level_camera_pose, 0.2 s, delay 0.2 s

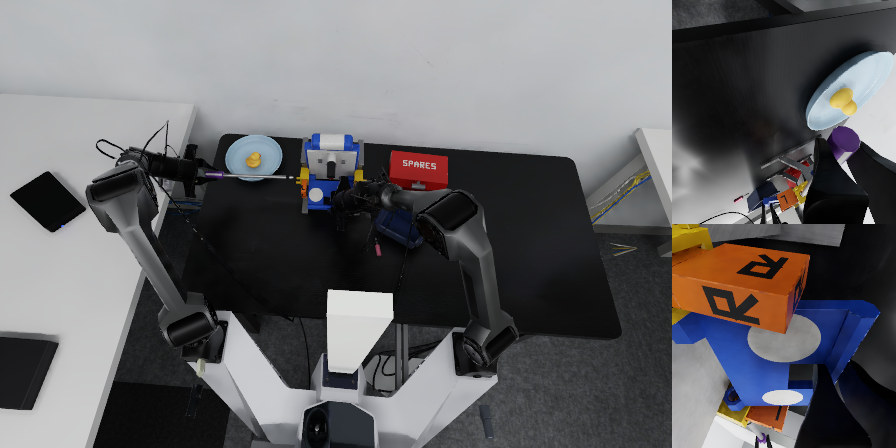R 7 903 526, -37 87 32, -3 34 -94, 14. L -341 879 617, 55 75 38, 3 -47 88, 20. Camera 988, 2 89 46, 100 -2 0
R502726382463587532497534406014 L415720404555575538503453588020

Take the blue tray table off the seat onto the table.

R502723373463587532497534406003 L418721399549578539481465592008
